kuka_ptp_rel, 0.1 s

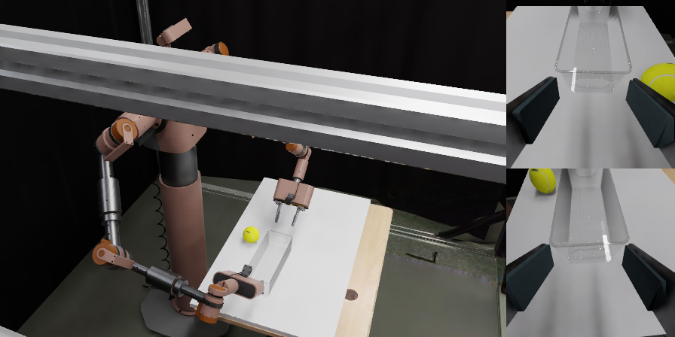R joints 133 -44 -120 -54 103 91 -93, 477 -421 103, 7 78 -63, 100 -10 -1, 63. L joints -123 -96 141 -70 -61 58 52, 497 -88 102, -4 -79 -61, -100 4 0, 61. Camera 865 -1476 1328, -28 78 -56, 94 34 0

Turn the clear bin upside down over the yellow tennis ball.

R: PTP_REL {A1 0.51, A2 -0.15, A3 -0.20, A4 1.27, A5 0.09, A6 0.66, A7 -1.43}
R: GRIP(61.8)
L: GRIP(60.7)
